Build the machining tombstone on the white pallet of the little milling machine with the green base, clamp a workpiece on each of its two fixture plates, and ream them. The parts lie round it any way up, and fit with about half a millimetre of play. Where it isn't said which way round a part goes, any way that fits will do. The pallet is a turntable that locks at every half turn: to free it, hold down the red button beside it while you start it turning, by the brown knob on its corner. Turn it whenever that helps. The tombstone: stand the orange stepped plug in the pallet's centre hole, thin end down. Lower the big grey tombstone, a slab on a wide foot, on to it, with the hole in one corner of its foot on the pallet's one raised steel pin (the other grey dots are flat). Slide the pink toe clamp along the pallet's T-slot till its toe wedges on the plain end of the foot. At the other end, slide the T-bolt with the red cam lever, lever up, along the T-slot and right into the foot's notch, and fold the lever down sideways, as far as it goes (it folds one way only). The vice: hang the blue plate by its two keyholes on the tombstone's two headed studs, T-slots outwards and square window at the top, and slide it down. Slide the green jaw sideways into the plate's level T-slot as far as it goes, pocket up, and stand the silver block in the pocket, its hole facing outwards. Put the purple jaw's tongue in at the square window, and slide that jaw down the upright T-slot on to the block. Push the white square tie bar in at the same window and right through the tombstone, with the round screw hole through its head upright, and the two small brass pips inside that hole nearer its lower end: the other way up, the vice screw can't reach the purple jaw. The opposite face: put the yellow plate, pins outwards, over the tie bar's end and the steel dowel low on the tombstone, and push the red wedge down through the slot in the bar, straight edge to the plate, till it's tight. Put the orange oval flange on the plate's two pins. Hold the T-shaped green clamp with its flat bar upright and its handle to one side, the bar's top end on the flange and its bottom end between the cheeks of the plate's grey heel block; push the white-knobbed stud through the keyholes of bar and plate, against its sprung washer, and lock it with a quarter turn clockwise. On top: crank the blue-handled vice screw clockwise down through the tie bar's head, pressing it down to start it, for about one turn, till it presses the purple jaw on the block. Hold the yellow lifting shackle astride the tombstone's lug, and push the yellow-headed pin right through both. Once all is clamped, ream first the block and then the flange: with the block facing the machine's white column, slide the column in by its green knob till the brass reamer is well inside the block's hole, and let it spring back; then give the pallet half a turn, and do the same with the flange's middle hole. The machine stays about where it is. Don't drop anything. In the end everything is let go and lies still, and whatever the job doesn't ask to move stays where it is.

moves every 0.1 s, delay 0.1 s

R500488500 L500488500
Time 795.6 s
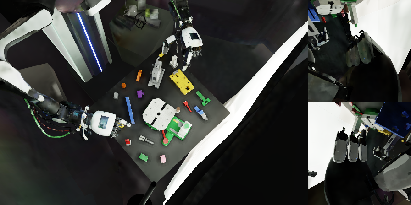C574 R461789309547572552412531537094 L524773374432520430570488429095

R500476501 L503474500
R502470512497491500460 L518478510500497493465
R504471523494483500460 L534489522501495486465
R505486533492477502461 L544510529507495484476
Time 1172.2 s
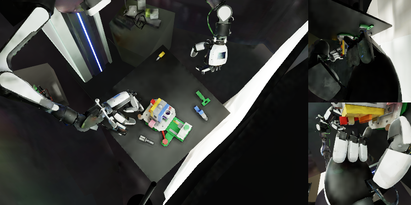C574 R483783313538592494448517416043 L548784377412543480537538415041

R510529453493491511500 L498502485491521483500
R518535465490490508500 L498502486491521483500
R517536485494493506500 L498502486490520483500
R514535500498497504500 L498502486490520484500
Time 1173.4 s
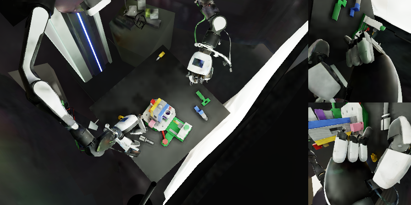C574 R487800295523597488458499409043 L551787361472596503463492407040

L497506488489517482500
L497508488489517482500
L497510487488516481500
L498512486488516480500
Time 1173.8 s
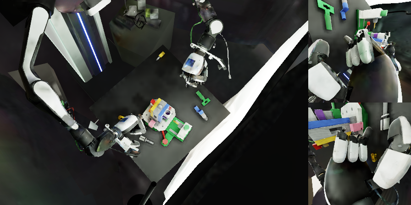C574 R487800295523597488457499410043 L552789355504599485436491424040

L499517487490514482500
L499521486491513483500
L500527490496507489500
L499531493500503496500
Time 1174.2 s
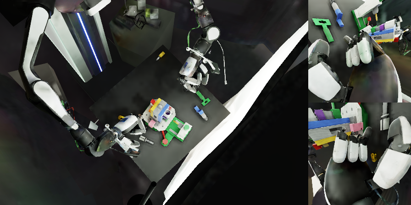C574 R487800295523597488457499410043 L552796350523593470423499436040

L499520496
L499508498
L498501498
hold
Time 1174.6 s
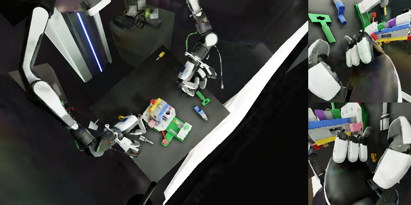C574 R487800295523597488457499410043 L552802349523593471422500437040

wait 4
L502506499500500500495
L504511499500499499495
L504513499
L501513500
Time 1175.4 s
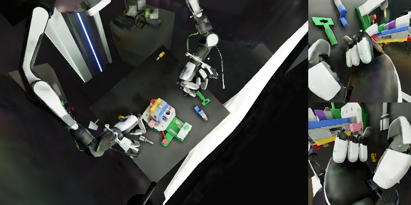C574 R487800295523597488457499410043 L553803348524592470423500437037

L501510499
L502509500
L502509500
L501509500
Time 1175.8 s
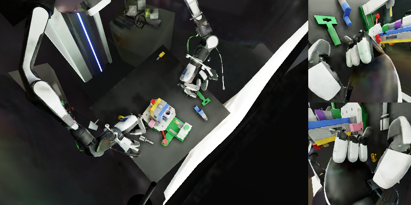C574 R487800295523597488457499410043 L555807348525592471423500436036

L500507499500500500487
L499505499500500500487
L498504500500500500470
L499503501500501500476
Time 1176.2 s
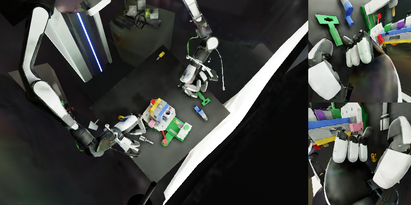C574 R487800295523597488457499410043 L555808348525592470423500436020

L499502501501500500489
L499502501501500500492
L499501501500500500492
L499502501500500500492
L499502501
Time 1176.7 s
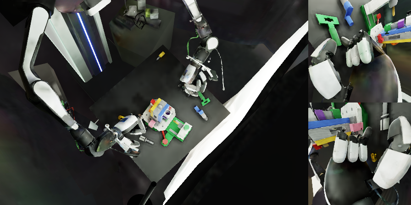C574 R487800295523597488457499410043 L555808348525592470423500436012

hold
hold
hold
L500489500
L500476500
